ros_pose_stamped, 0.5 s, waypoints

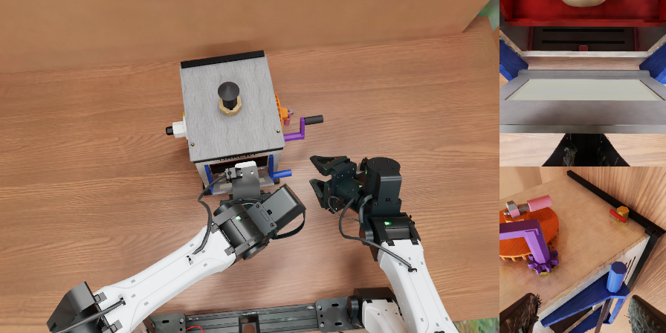R 306 -172 169, 67 52 -53, -61 -2 -79, 54. L 258 -10 176, 58 3 -81, 7 -100 2, 16. Camera 54 -9 947, 34 -2 -94, -9 -100 -1
right_pose: {position: {x: 0.3059, y: -0.1719, z: 0.1693}, orientation: {x: -0.704, y: 0.520, z: -0.128, w: 0.467}}
right_gripper: {position: 0.0537}
left_pose: {position: {x: 0.2579, y: -0.0101, z: 0.1759}, orientation: {x: -0.952, y: -0.038, z: -0.304, w: 0.004}}
left_gripper: {position: 0.0165}

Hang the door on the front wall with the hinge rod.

right_pose: {position: {x: 0.3678, y: -0.1920, z: 0.2228}, orientation: {x: -0.731, y: 0.537, z: -0.099, w: 0.410}}
right_gripper: {position: 0.0543}
left_pose: {position: {x: 0.2882, y: -0.0080, z: 0.1947}, orientation: {x: -0.950, y: -0.042, z: -0.310, w: 0.009}}
left_gripper: {position: 0.0132}
